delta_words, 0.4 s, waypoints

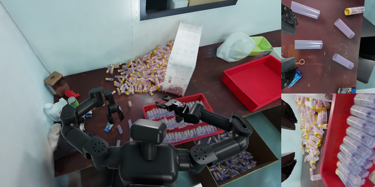R 152 1063 674, -51 55 66, -80 -1 -60, 46. L -180 1166 536, 18 88 -45, -92 -2 -40, 47. Camera 1234, 0 82 57, 100 0 0

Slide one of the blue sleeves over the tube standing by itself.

R left 1 up 2 tipaway 0 open 1 L right 7 down 9 near 12 tipnear 4 cw 1 tipright 2 open 2
